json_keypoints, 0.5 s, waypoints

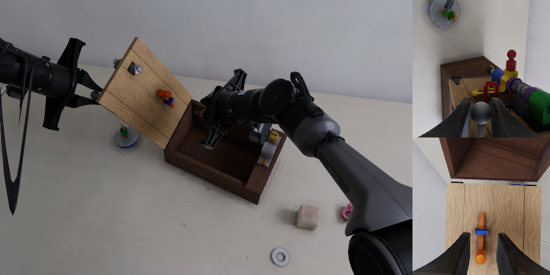R 439 27 205, 41 65 -64, -91 24 -34, 22. L 395 240 249, 49 -36 -79, 81 -14 56, 18. Camera 9 -63 697, 59 12 -80, 20 -98 0
{"right": {"points": [390.0, -51.0, 281.4, 458.3, 22.4, 212.2, 419.8, 32.6, 198.0]}, "left": {"points": [336.6, 283.2, 344.4, 410.7, 237.4, 259.7, 379.8, 242.6, 238.3]}}

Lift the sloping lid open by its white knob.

{"right": {"points": [367.5, -69.7, 291.9, 430.3, 0.4, 214.7, 392.4, 5.9, 199.8]}, "left": {"points": [332.3, 285.7, 350.9, 412.3, 238.4, 270.5, 368.6, 246.4, 240.2]}}
